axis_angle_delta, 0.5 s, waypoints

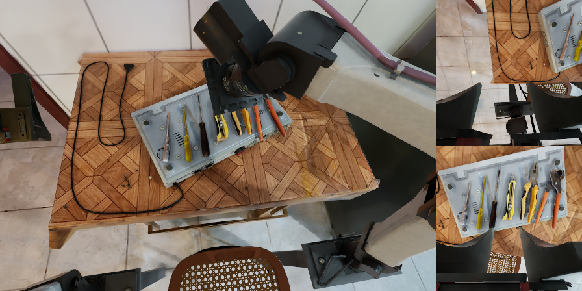R 340 -28 201, 60 10 -80, 18 -98 2, 50. L 278 359 229, 48 -1 -87, 1 -100 1, 86. Camera 46 58 589, 44 -12 -89, -13 -99 7

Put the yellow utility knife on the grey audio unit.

right position: 0.1 0.1 0.0; rotation: 0.79 -0.51 -0.34 0.3; gripper: 5.1
left position: 0.0 0.0 0.0; rotation: -0.30 -0.88 -0.36 0.1; gripper: 8.7
